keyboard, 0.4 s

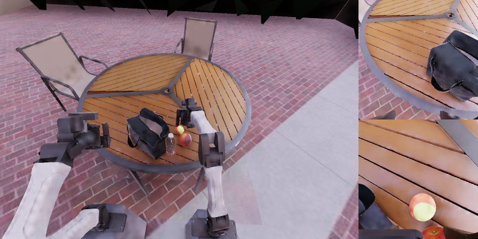R 46 773 590, -26 84 47, 96 26 8, 74. L -334 577 348, -4 65 76, 100 0 5, 74. Camera 883, 3 76 64, 100 -3 0

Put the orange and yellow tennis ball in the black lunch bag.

R> a7 f31 w11
